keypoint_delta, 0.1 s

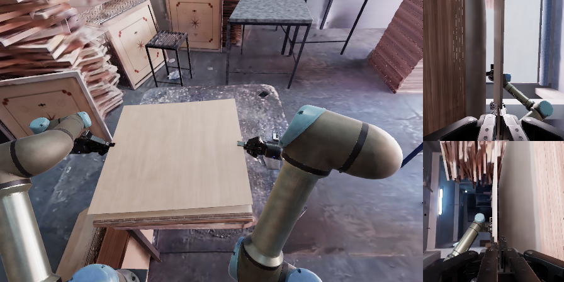R 116 768 618, -97 2 24, 2 100 0, 5. L -483 788 638, 100 -3 -3, -3 -100 0, 5. Camera 895, -2 77 64, 100 2 0

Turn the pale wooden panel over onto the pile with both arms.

R499501500501504500501495500 L499503501500503499500494500
